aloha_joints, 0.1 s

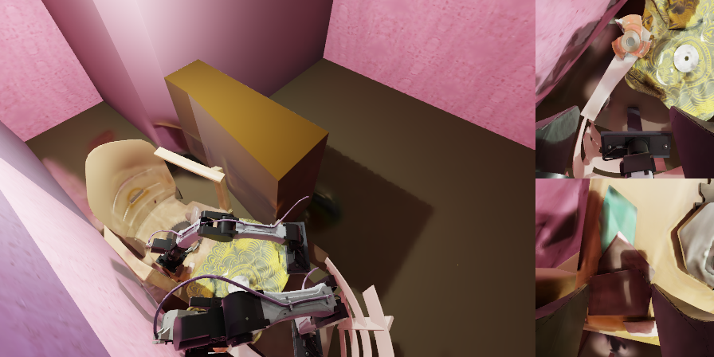R joints -2 164 116 -18 -4 27, 555 -144 50, 42 5 -91, -42 -88 -24, 58. L joints 11 85 111 -88 6 9, 272 187 545, 49 -2 -87, 0 -100 2, 87. Camera 136 265 1327, -3 -58 -82, -100 5 0
[0.184, 1.481, 1.943, -1.534, 0.110, 0.153, 1.00, -0.034, 2.855, 2.023, -0.310, -0.064, 0.469, 0.66]

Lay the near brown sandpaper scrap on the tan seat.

[0.184, 1.481, 1.943, -1.534, 0.110, 0.153, 1.00, -0.034, 2.855, 2.023, -0.310, -0.064, 0.469, 0.81]
